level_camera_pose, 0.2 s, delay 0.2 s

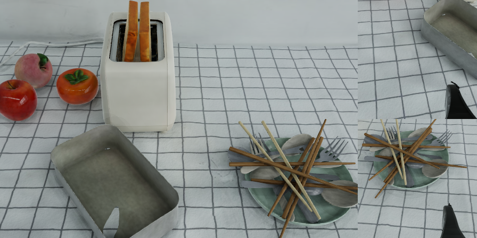R 299 335 190, -12 59 80, 99 3 13, 30. L -220 339 199, 20 63 75, 98 -12 -16, 24. Camera 520, 2 68 73, 100 -2 0
R575584298488559580599503513030 L445585300520563575598488484024

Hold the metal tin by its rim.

R571579318486578562597498524030 L452584327536575556586498448024
